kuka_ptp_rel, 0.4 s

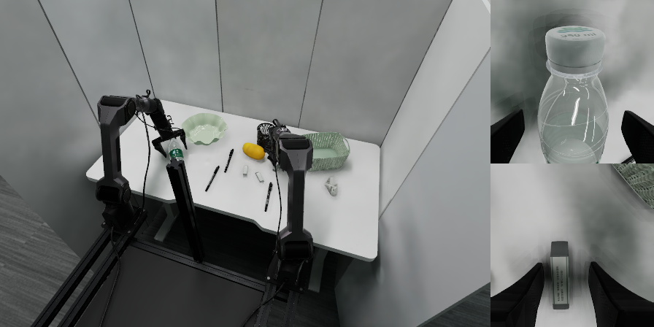R joints 21 127 -87 -13 46 49, 433 -168 18, 19 -7 -98, -34 -94 0, 40. L joints 9 119 -75 -21 59 -9, 361 293 33, -9 -32 -94, 57 -79 22, 91. Camera -412 -293 945, 64 21 -74, 32 -95 0

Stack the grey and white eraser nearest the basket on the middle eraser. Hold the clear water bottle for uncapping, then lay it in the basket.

R: PTP_REL {A1 0.01, A2 0.05, A3 -0.07, A4 0.00, A5 0.02, A6 0.01}
R: GRIP(40.0)
L: GRIP(89.8)
